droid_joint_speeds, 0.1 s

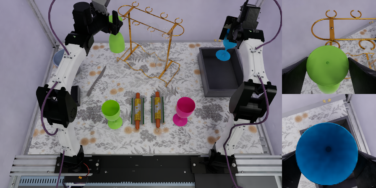R joints -10 113 114 -36 6 5, 535 -412 267, 79 -24 -56, -30 -95 -1, 79. L joints -11 110 110 -10 22 3, 554 141 351, 84 -52 -15, -53 -85 -1, 75. Camera -173 11 945, 50 1 -86, 1 -100 -1

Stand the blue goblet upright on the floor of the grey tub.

[-0.10, 0.35, 0.40, -0.04, 0.17, 0.12, 0.34, -0.01, 0.00, 0.01, -0.02, -0.01, 0.02, 0.33]
